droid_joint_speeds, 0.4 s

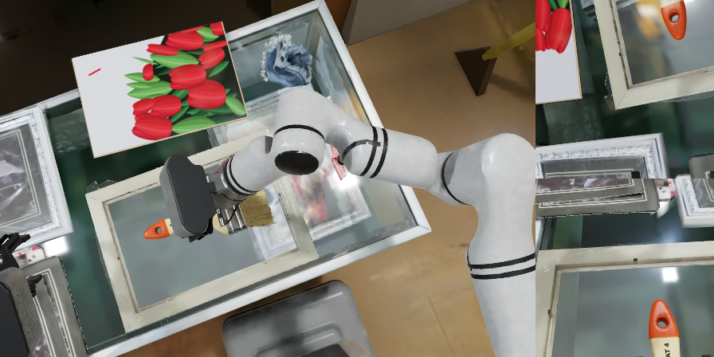R joints 87 82 -126 -66 107 69 -30, 365 108 56, 1 57 -82, 100 -3 -1, 51. L joints -34 -35 85 94 -100 -93 74, 376 336 132, 41 -9 -91, -88 20 -42, 62. Camera 248 1 755, 18 -7 -98, -36 -93 0

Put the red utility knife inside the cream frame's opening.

[-0.11, -0.40, 0.03, -0.52, -0.13, 0.05, 0.90, 0.15, 0.00, 0.00, 0.00, 0.00, 0.00, 0.00, 0.00, 0.01]
